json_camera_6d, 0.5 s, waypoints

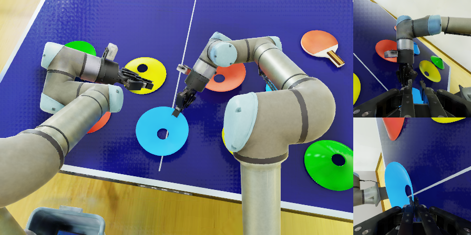R 1 -16 1110, -51 82 25, 40 -3 92, 3. L -93 -108 980, 86 21 46, 32 48 -82, 18. Camera 1023, -3 -47 -88
{"right": {"position": [0.001, -0.016, 1.110], "rotation": [-0.760, -0.570, 0.312, 0.397, -0.027, 0.918], "gripper": 0.003}, "left": {"position": [-0.093, -0.108, 0.980], "rotation": [0.395, -0.850, -0.350, 0.316, 0.483, -0.817], "gripper": 0.018}}

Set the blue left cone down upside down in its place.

{"right": {"position": [0.002, -0.044, 1.055], "rotation": [-0.803, -0.534, -0.263, 0.034, -0.482, 0.875], "gripper": 0.000}, "left": {"position": [-0.093, -0.108, 0.980], "rotation": [0.393, -0.850, -0.350, 0.316, 0.482, -0.817], "gripper": 0.018}}
